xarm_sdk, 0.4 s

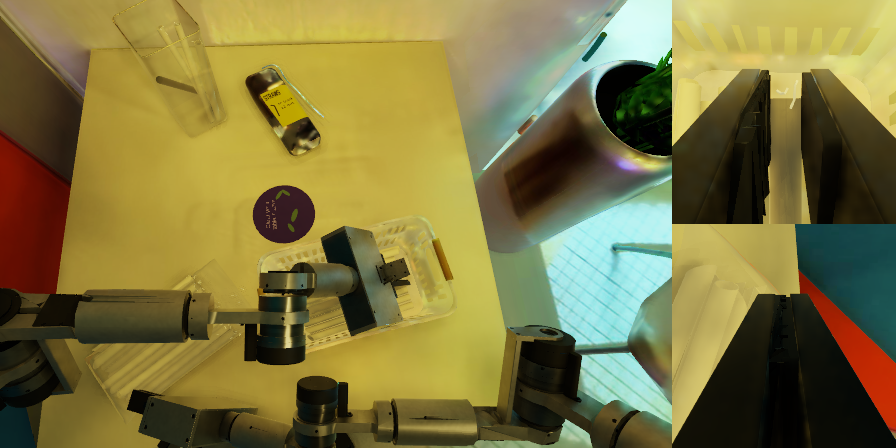R 162 233 65, 24 88 -41, 11 40 91, 0. L 311 -182 79, 11 -59 -80, -98 -20 1, 11. Camera 190 -35 750, 32 -8 -94, -9 -99 5
right.set_servo_cartesian([161.7, 232.7, 64.9, 114.2, 0.0, 164.5])
right.set_gripper_position(0)
left.set_servo_cartesian([311.1, -181.9, 78.9, 179.2, -37.1, -77.8])
left.set_gripper_position(132)

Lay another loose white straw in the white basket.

right.set_servo_cartesian([163.2, 231.3, 63.3, 115.4, -0.2, 164.1])
left.set_servo_cartesian([311.1, -181.7, 79.1, 179.2, -37.1, -78.1])
left.set_gripper_position(273)
